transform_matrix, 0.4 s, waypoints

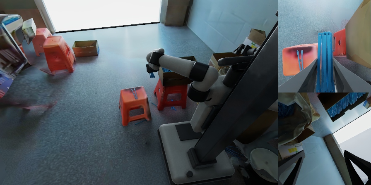R 283 -261 803, 77 3 -64, 33 84 43, 89. L 511 276 529, 49 2 -87, 4 -100 0, 34. Camera -487 498 1375, 67 -8 -74, -12 -99 0
right matrix: -0.552 0.330 0.766 0.283 0.540 0.841 0.027 -0.261 -0.635 0.429 -0.643 0.803; gripper: 0.089
left matrix: 0.869 0.041 0.493 0.511 0.034 -0.999 0.022 0.276 0.494 -0.003 -0.870 0.529; gripper: 0.034

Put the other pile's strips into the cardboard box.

left matrix: 0.848 -0.038 0.529 0.584 -0.009 -0.998 -0.057 0.135 0.530 0.043 -0.847 0.558; gripper: 0.032
